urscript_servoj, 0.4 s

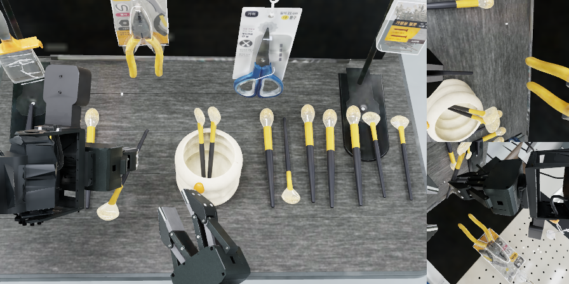R joints -28 -27 86 -99 -5 19 -51, 425 61 173, 90 43 -2, 33 -67 66, 36. L joints -22 35 -29 -96 82 53 29, 511 145 140, 52 -37 -77, -21 -93 30, 7. Camera 153 29 875, 47 -1 -88, 3 -100 3
servoj([-0.4841, -0.4694, 1.4972, -1.7259, -0.0797, 0.3303, -0.8843]) # right
rq_move(170) # right
servoj([-0.3887, 0.6169, -0.5134, -1.6702, 1.4246, 0.9326, 0.5050]) # left
rq_move(239) # left

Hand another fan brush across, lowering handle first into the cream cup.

servoj([-0.5764, -0.4189, 1.7079, -1.5993, 0.2928, 0.4110, -0.9755]) # right
rq_move(168) # right
servoj([-0.4605, 0.6585, -0.4753, -1.6912, 1.5968, 1.0899, 0.4090]) # left
rq_move(255) # left
